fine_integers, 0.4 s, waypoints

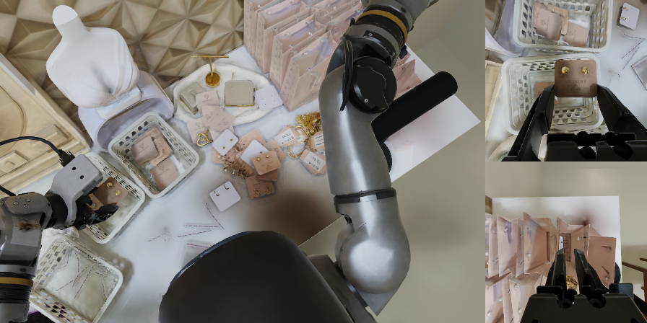R 270 -444 194, -1 -47 -88, -100 1 1, 12. L 324 127 97, 13 -50 -85, -96 -28 1, 49. Camera 49 6 743, 29 -18 -94, -54 -84 0
26950,-44360,19396,19338,-19527,4752,1152,32444,12665,9693,21925,-16419,6015,4934

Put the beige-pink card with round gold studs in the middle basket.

26969,-44353,19392,19325,-19500,4759,1056,32941,14010,5422,22108,-16485,5856,4612
